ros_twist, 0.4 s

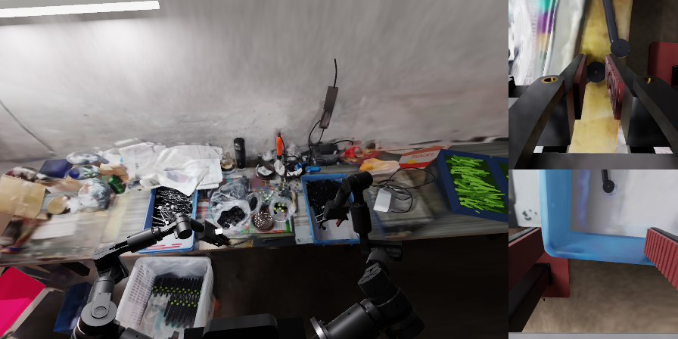R 450 -429 146, 2 1 -100, 2 -100 -1, 86. L 474 94 21, 5 -47 -88, -100 -9 0, 18. Camera -100 -36 1290, 64 -4 -77, -9 -100 -2

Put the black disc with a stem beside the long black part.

right_twist: {linear: {x: 0.000, y: 0.000, z: 0.000}, angular: {x: 0.00, y: 0.00, z: 0.00}}
right_gripper: {position: 0.086}
left_twist: {linear: {x: -0.002, y: 0.001, z: -0.002}, angular: {x: 0.00, y: 0.00, z: 0.00}}
left_gripper: {position: 0.036}
